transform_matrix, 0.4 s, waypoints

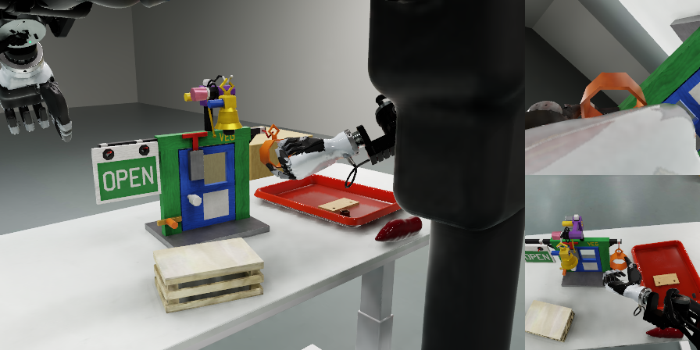R 437 -26 173, 100 1 -6, -5 72 -69, 61, tips -28 94 193, -34 179 213, -42 112 160, -63 117 152, -84 123 145. L 460 410 255, -5 -50 -87, 100 -9 -1, 20, tips 23 122 188, 24 179 198, 32 129 148, 54 134 141, 75 138 136. Camera -334 658 391, 74 -62 -25, -64 -77 0
right matrix: -0.035 -0.047 0.998 0.437 -0.693 0.721 0.010 -0.026 -0.720 -0.692 -0.058 0.173; gripper: 0.061; thumb: -0.028 0.094 0.193; index: -0.034 0.179 0.213; middle: -0.042 0.112 0.160; ring: -0.063 0.117 0.152; little: -0.084 0.123 0.145
left matrix: 0.075 0.996 -0.050 0.460 0.864 -0.089 -0.495 0.410 -0.498 -0.006 -0.867 0.255; gripper: 0.020; thumb: 0.023 0.122 0.188; index: 0.024 0.179 0.198; middle: 0.032 0.129 0.148; ring: 0.054 0.134 0.141; little: 0.075 0.138 0.136

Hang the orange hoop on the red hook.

right matrix: 0.005 -0.016 1.000 0.450 -0.706 0.708 0.015 -0.027 -0.708 -0.706 -0.007 0.165; gripper: 0.016
left matrix: 0.074 0.996 -0.049 0.461 0.864 -0.089 -0.495 0.409 -0.497 -0.006 -0.867 0.255; gripper: 0.025; index: 0.024 0.178 0.198
